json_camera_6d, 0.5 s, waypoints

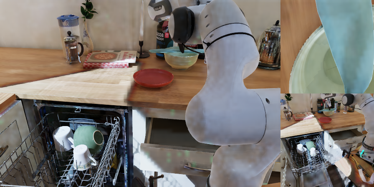R 227 -232 1221, 30 80 51, 21 -58 78, 27. Camera 459, 0 -89 -46
{"arm": {"position": [0.227, -0.232, 1.221], "rotation": [-0.929, 0.130, 0.345, 0.210, -0.583, 0.785], "gripper": 0.027}}

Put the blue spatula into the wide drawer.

{"arm": {"position": [0.227, -0.253, 1.173], "rotation": [-0.929, 0.140, 0.342, 0.206, -0.572, 0.794], "gripper": 0.000}}
